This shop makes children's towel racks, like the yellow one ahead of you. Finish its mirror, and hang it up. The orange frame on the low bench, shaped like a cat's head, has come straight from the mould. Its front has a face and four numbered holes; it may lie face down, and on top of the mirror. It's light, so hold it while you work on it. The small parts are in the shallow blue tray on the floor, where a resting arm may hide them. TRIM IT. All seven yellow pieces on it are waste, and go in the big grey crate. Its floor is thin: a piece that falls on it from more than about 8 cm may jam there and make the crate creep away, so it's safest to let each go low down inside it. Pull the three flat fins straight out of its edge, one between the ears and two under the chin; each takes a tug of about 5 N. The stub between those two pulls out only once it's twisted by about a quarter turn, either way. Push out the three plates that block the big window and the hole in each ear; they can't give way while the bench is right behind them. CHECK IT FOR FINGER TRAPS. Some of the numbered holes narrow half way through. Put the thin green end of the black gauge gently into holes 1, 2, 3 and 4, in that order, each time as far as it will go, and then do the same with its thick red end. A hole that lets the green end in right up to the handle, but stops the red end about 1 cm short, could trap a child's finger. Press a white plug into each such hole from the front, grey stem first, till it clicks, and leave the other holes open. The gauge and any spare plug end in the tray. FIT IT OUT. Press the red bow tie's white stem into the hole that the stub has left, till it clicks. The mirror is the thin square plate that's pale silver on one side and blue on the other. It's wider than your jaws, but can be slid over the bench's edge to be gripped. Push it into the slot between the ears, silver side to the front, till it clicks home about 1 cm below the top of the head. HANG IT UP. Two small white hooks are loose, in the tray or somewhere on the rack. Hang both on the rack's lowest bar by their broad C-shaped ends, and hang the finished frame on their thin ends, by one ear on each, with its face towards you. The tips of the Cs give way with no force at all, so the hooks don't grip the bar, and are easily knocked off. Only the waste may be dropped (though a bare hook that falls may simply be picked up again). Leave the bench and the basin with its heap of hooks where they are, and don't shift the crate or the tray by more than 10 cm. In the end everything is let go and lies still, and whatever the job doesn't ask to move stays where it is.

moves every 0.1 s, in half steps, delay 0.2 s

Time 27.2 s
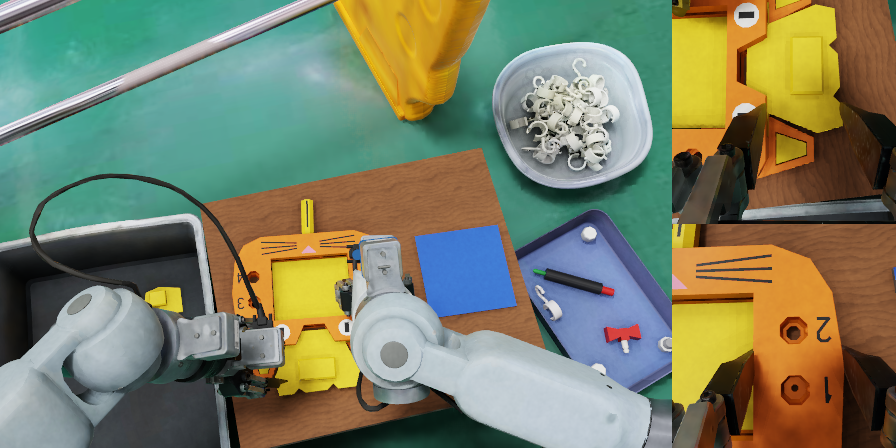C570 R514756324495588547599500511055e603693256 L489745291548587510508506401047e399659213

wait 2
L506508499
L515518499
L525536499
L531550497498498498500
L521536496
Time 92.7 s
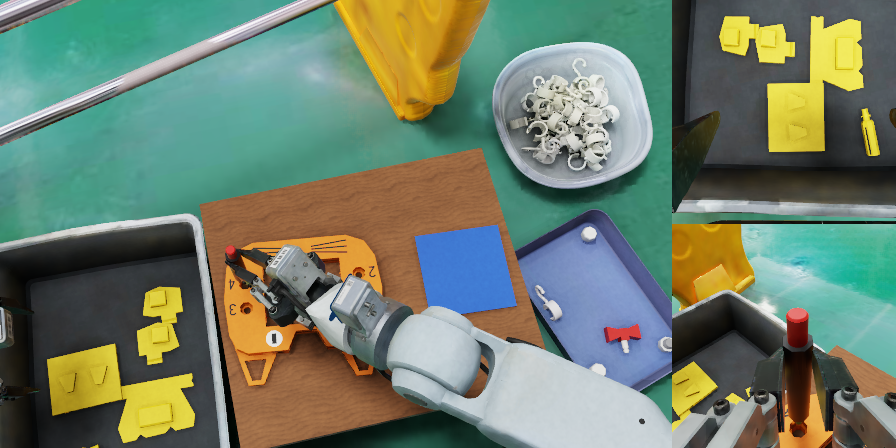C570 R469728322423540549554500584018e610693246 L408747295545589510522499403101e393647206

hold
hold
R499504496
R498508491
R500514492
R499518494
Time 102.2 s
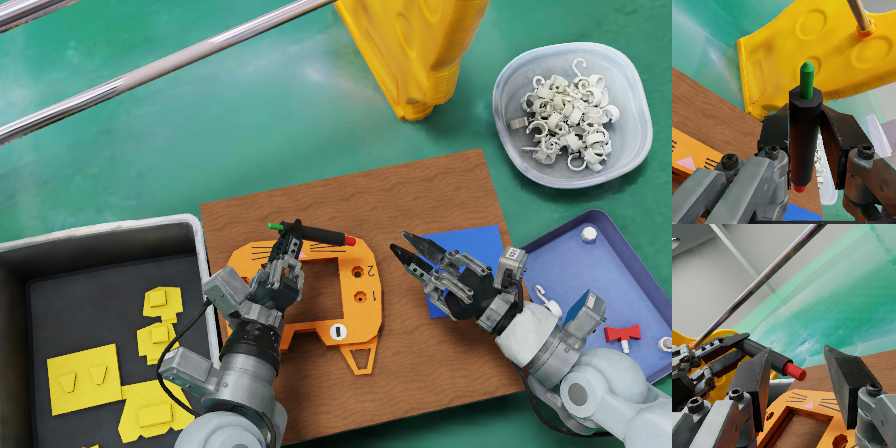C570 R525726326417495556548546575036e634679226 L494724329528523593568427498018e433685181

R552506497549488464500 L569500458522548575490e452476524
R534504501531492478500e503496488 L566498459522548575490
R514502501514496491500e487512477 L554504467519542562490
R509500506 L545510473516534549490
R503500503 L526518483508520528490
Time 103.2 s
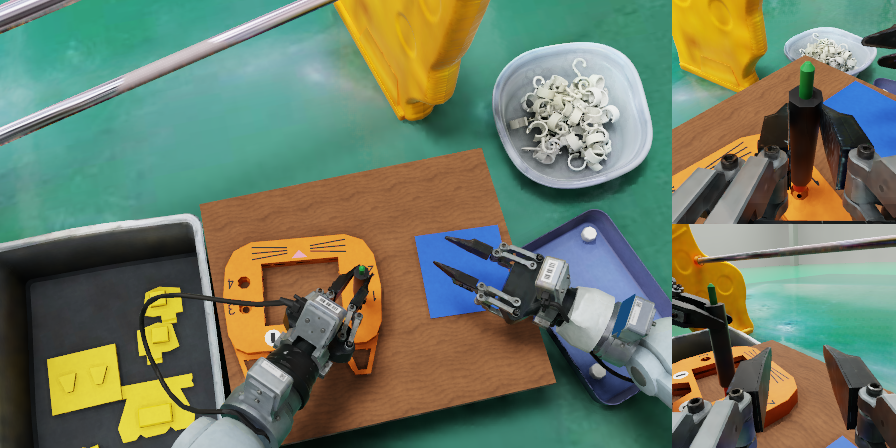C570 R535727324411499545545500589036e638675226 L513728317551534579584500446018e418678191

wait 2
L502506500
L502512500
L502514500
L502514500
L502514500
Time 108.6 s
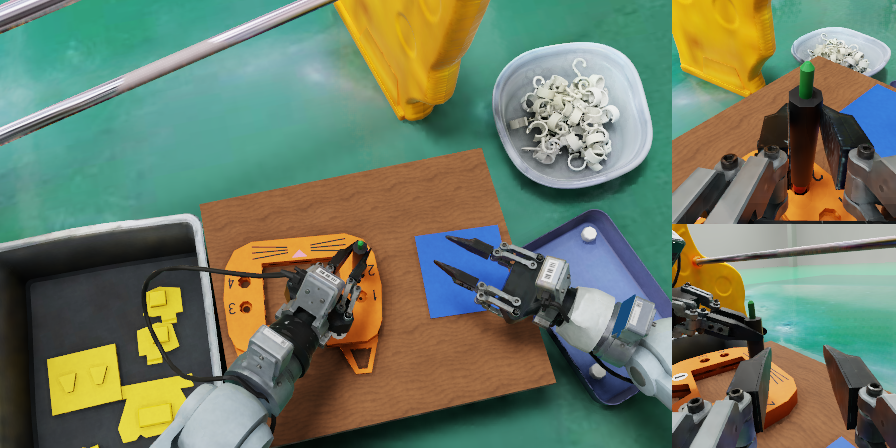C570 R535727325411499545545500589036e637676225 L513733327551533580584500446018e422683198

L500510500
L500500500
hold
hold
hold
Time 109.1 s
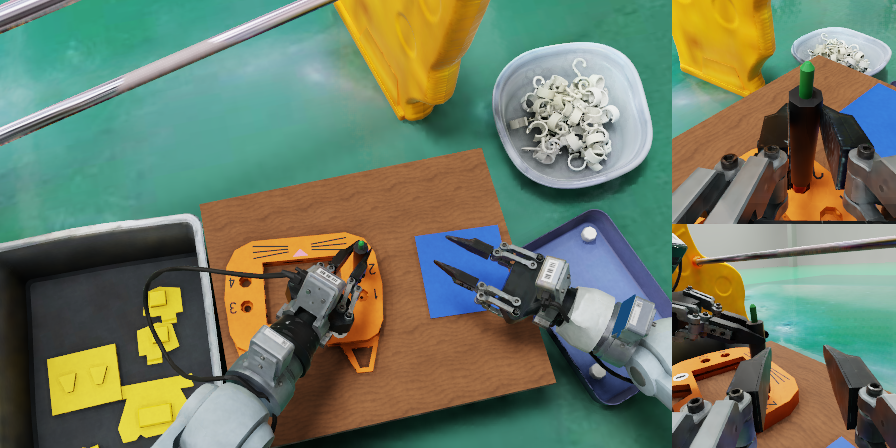C570 R535727325411499545545500589036e637676225 L513734327551533580584500446018e423683198

hold
L500496500
L500490500
L498474502
L496460501
L477462495
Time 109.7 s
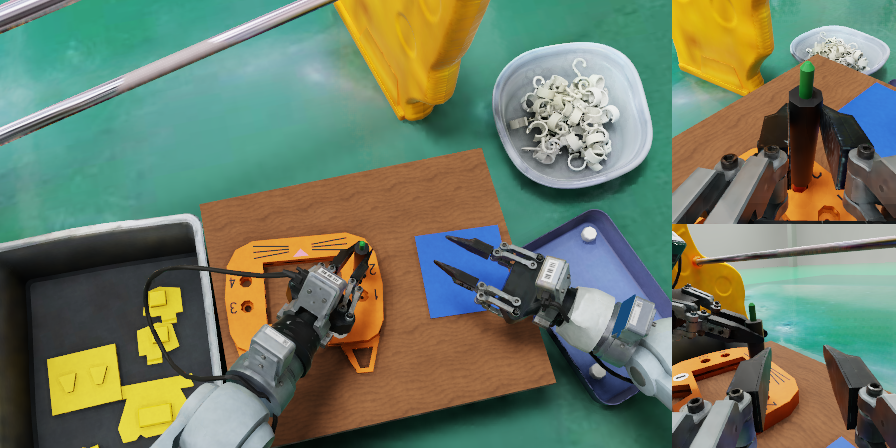C570 R535727325411499545545500589036e637676225 L513732327551534579584500446018e421682197

L460470487
L439488480
L433494477
L443500481
L443500481e478468471
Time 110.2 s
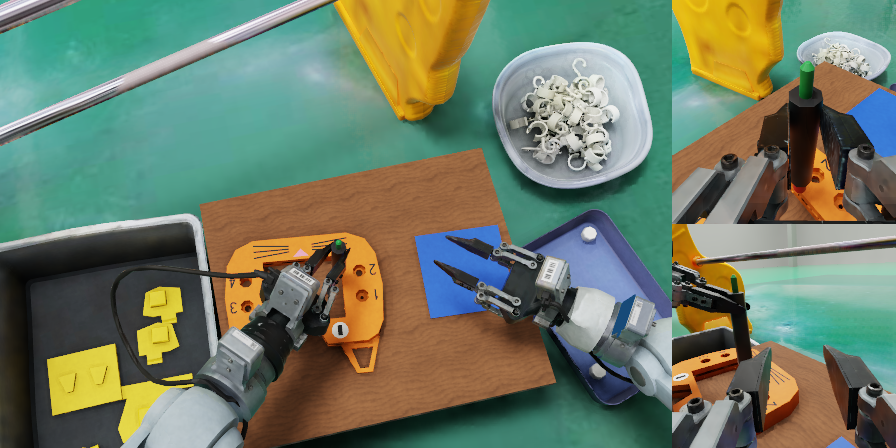C570 R535727325411499545545500589036e637676225 L502726324551533580584500446018e414675193

L439498478e476462470
L439502480
L443504481
L445504482
L446506484
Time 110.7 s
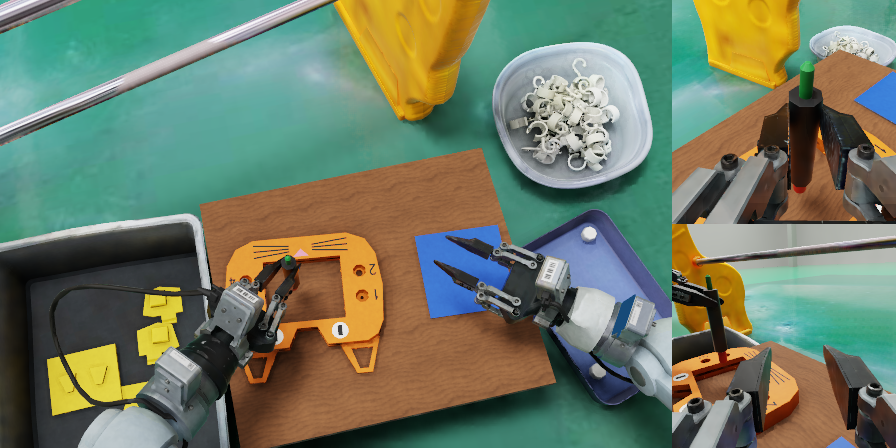C570 R535727325411499545545500589036e637676225 L489726319551533579584499446018e407666188

L462504487
L470506489
L474506490
L475508492
L481506494
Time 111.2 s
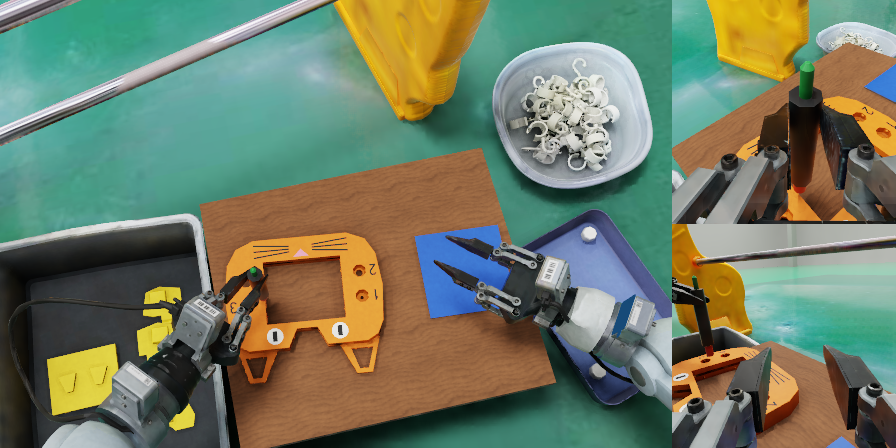C570 R535727325411499545545500589036e637676225 L479727316551533580584500446018e403659186

L482506496
L484506497
L488504497
L491508496
L493510496
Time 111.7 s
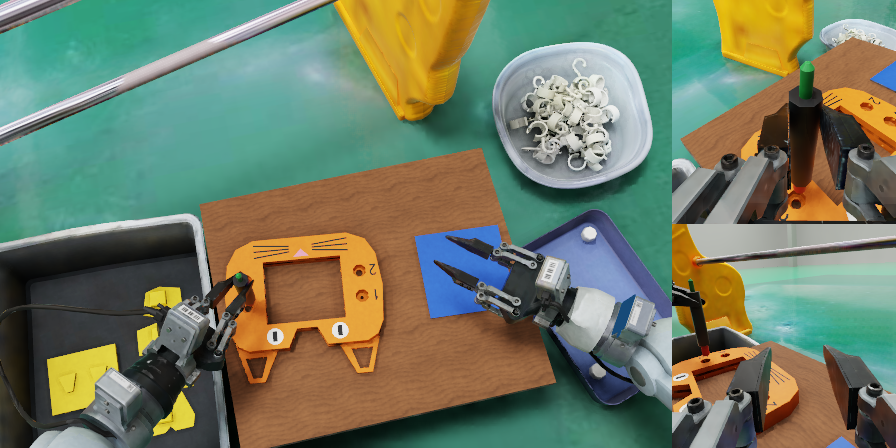C570 R535727325411499545545500589036e637676225 L476728315551533580584500446018e402657185

L494510499
L498504500
hold
hold
L502506498
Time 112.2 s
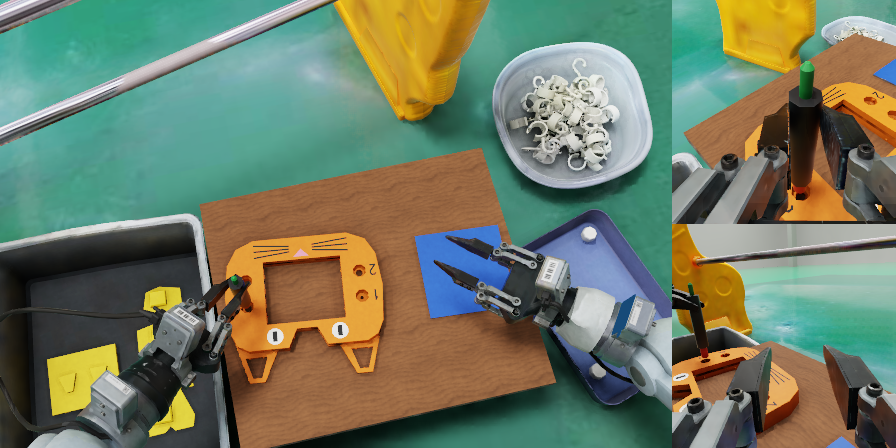C570 R535727325411499545545500589036e637676225 L475729314551533580584500446018e402657185

L502510498
L502516498
L500516500
L500516500
L498516500
L500516500
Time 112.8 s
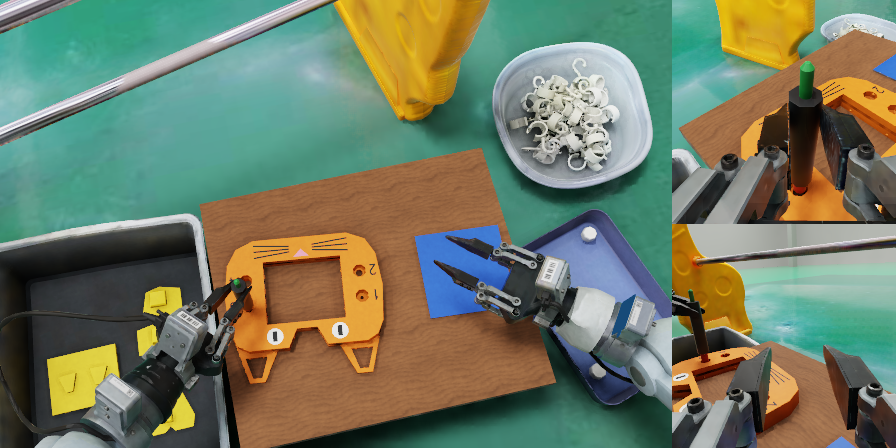C570 R535727325411499545545500589036e637676225 L475732314551533580584500446018e403659185

L500516502
L500500500
L500500500
hold
hold
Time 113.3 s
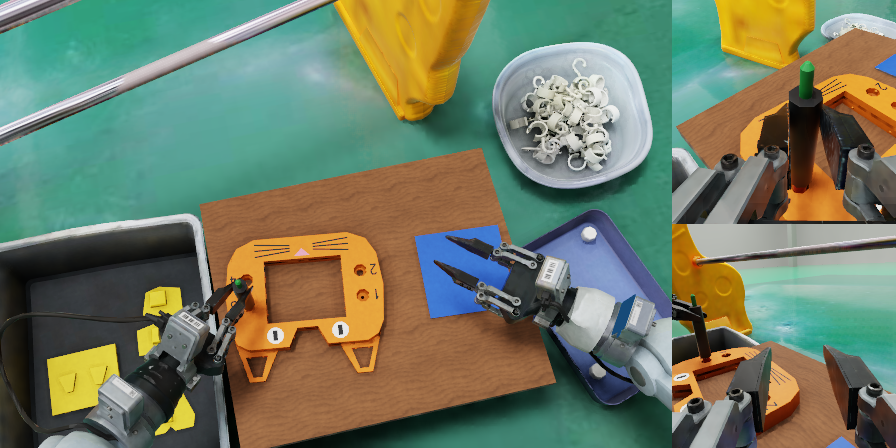C570 R535727325411499545545500589036e637676225 L475734314551533580584500446018e404660185

hold
L500494500
L500484500
L498468508
L497456514
L499468524
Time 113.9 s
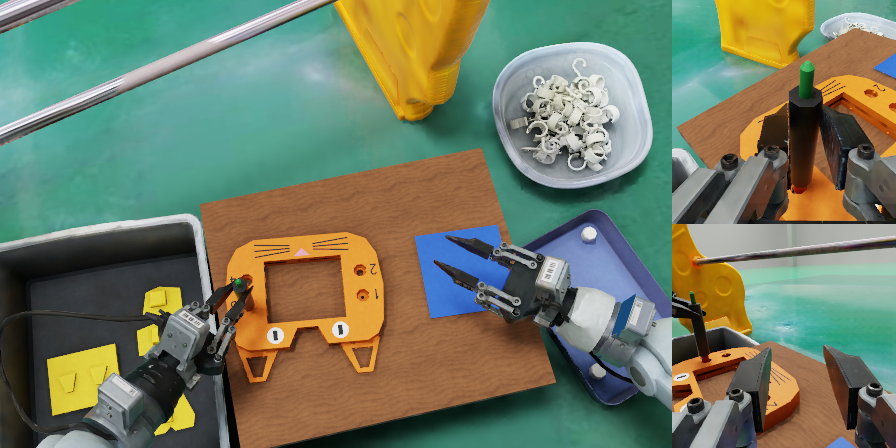C570 R536727325411499545545500589036e637676225 L475731314551534579584499446018e403660186

L499486531
L498498528
L495502521
L496502518
L499502516
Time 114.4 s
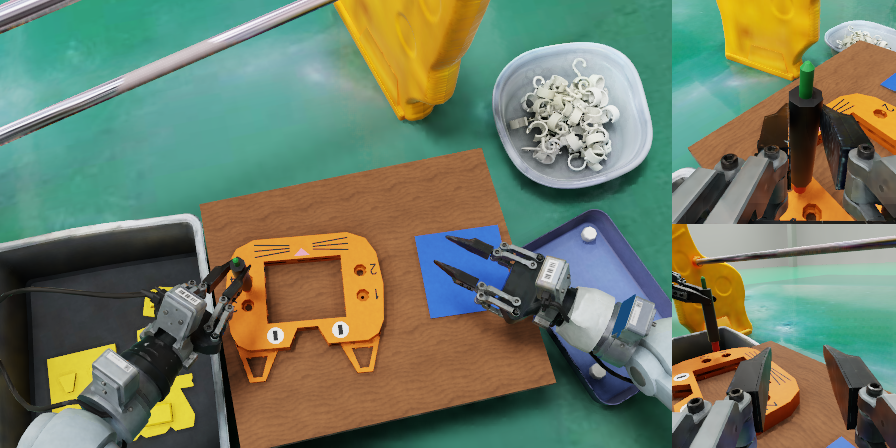C570 R536727325411499545545500589036e637676225 L475727320551533580584500446018e403660188

L497506514
L498510510
L499512506
L499506504
hold
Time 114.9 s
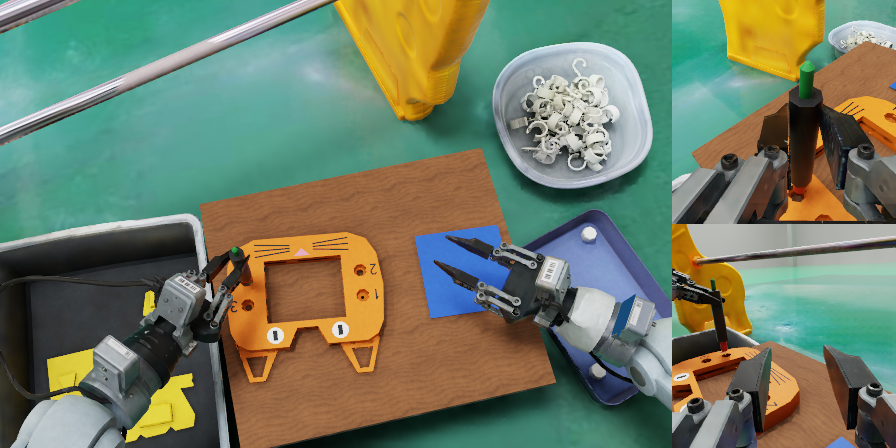C570 R536727325411499545545500589036e637676225 L475729323551533580584500446018e404662189

hold
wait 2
L500506500
L498512500
L498514500
L498516500
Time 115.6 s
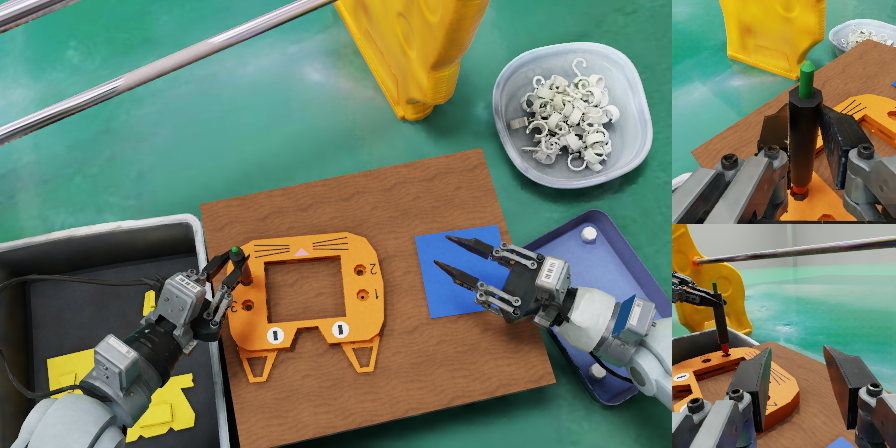C570 R536727325411499545545500589036e637676225 L474730323551533580584500446018e405663190

L500508500
L500510500
L500510500
L500516500
L500516500
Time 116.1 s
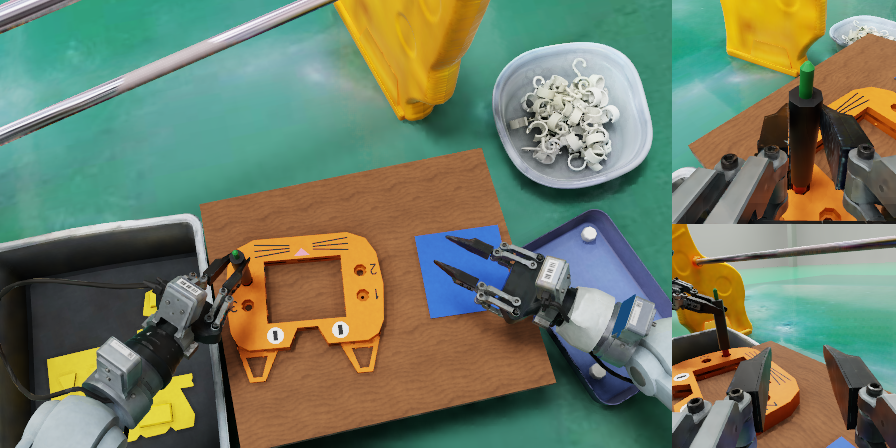C570 R536727325411499545545500589036e637676225 L474733323551533580584500446018e406665190

L500510500
L500508500
L500510500
L500512500
L500514500
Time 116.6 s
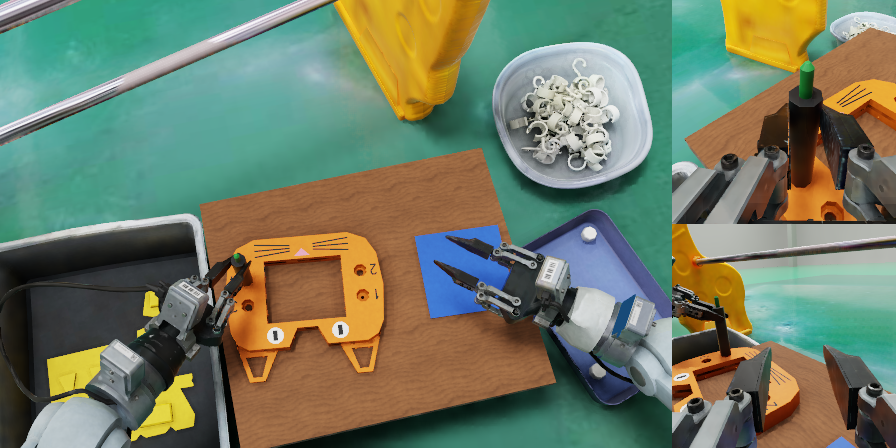C570 R536727325411499545545500589036e637676225 L474736324551533580584500446018e407666190

L500500500
L500500500500500500490
hold
hold
hold
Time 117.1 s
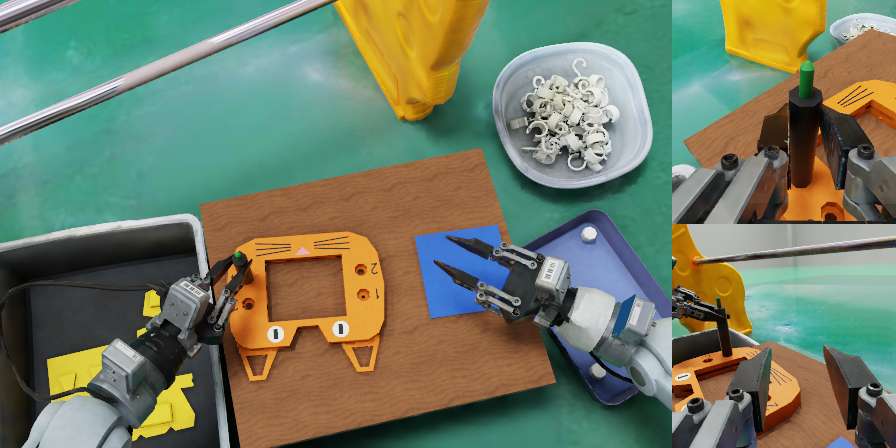C570 R536727325411499545545500589036e637676225 L475736324551532580584500446018e407667191

hold
R486502497 L500494498
R472504496500502500500 L500484500
R437504490502504500500 L500464500
R413502487502506500500e445542469 L500446502
R397500483502506502500e434548467 L517442508499500496490
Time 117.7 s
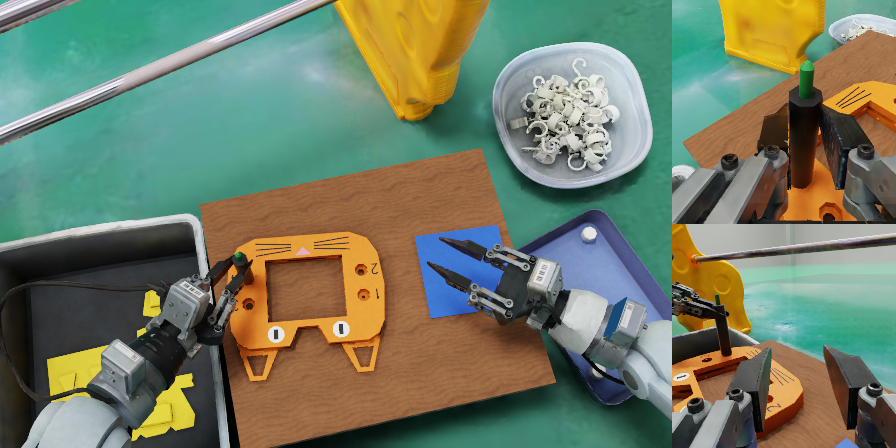C570 R530729324412500547547499588036e633678224 L475734324551533580584500446018e407666191

R398500488502508502500 L534448512496500491490
R401504486502508500500 L557458519491500484490
R399500486502506502500 L570464528488500479490
R424500489 L558474523491500484490
R450500493500502502500 L540482515496502489490
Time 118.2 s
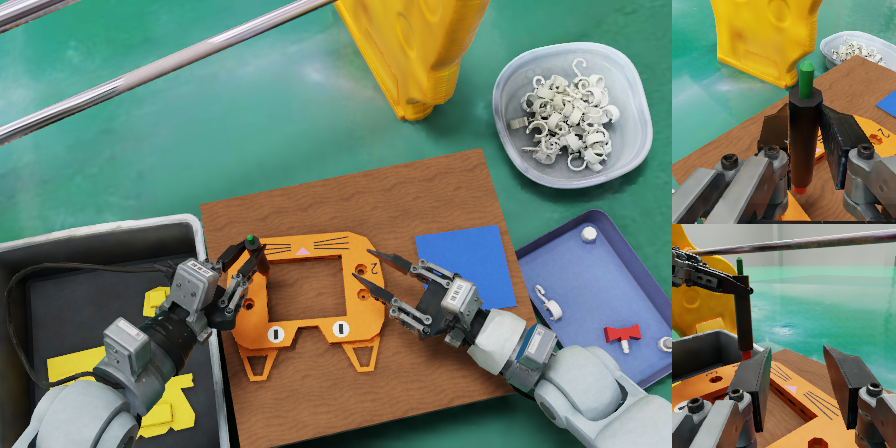C570 R505730320415499552552498585036e620687218 L484724327554533578584488447018e406666191

R482502500 L517492506
R492500498 L505496503e509510496
Le507506495
hold
hold
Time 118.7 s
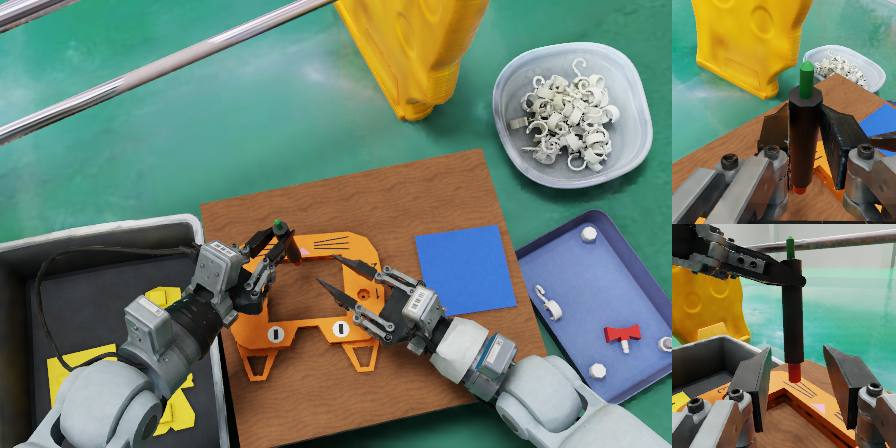C570 R499730319415499553553498585036e614690217 L489721329556531577583483447018e409670194

hold
R488498508
R477498513
R465496519500502500500
R465496521
R467496517
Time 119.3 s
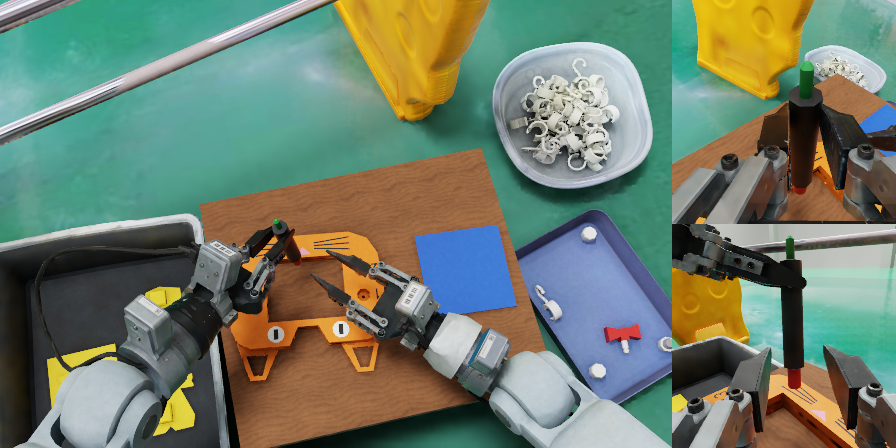C570 R496730322416499554554498584036e612692218 L489721329556531577583483447018e409670193

R474498515
R486500507
R489500506
R488500508
R484498509e500502518
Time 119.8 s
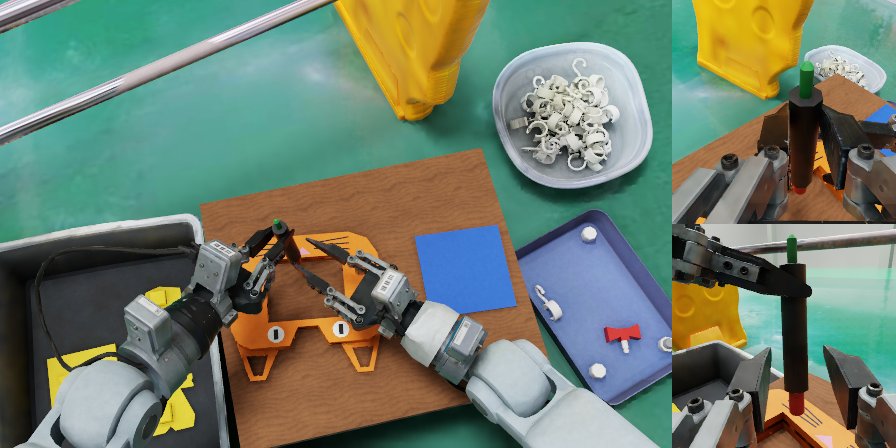C570 R490729325416499554554498584036e607694221 L489721329556531577583483447018e409670193

R486500509e502502521
R489502504
R491502504
R491500504
R493500505498500502471
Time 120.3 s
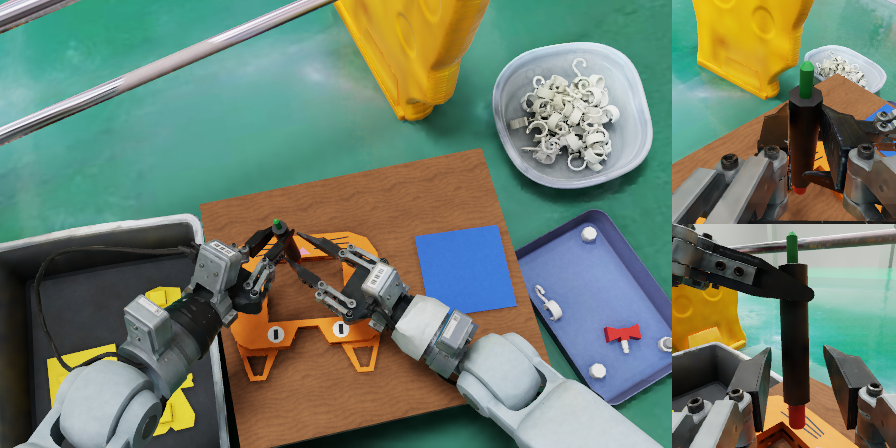C570 R488729327416499554554498584036e607695224 L489721329556531577583483447018e409670193

R496500501498500500471
R498500500498500500480
R502500500500502500490
R502500500500500500490
R502500500500500500490e507498506
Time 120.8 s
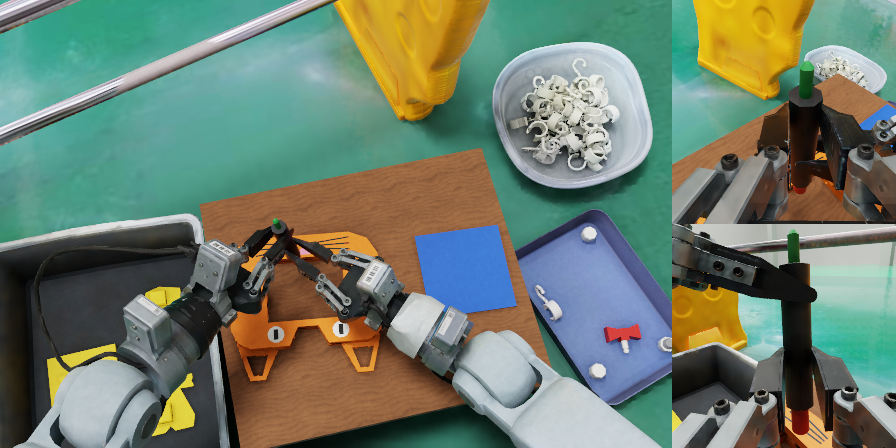C570 R486729327416499554554499584018e606695225 L489721329556531577583483447018e409670193

hold
hold
hold
hold
L500500500500500500519
